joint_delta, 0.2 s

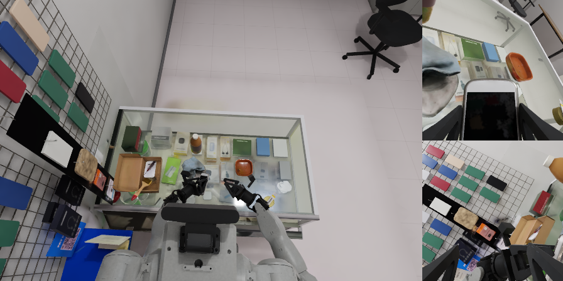R joints 21 -36 15 111 -85 -21 42, 396 -96 204, 46 84 30, 50 4 -87, 71. L joints -24 4 -11 -116 32 37 10, 434 26 92, 69 -61 -39, -29 -73 62, 59. Camera 57 -16 1336, 44 0 -90, 5 -100 2

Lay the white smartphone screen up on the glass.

R500500500500500500500501 L472503507461376559413490
